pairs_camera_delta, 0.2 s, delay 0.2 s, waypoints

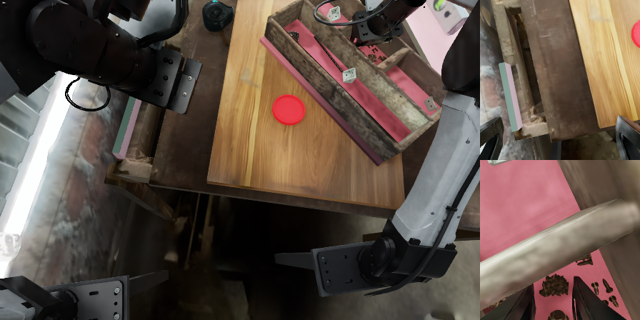R 294 -292 693, -10 5 99, 97 -20 11, 31. L -117 -118 411, 8 -12 99, 94 34 -3, 90. Camera 598, 6 -32 -95

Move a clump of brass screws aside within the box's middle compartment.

R: position x=-1 y=+5 z=+8 rotation rx=-1.3 ry=+0.3 rz=+0.0 grip=+1 | L: position x=+0 y=+0 z=-1 rotation rx=-0.1 ry=-0.1 rz=+0.0 grip=+1
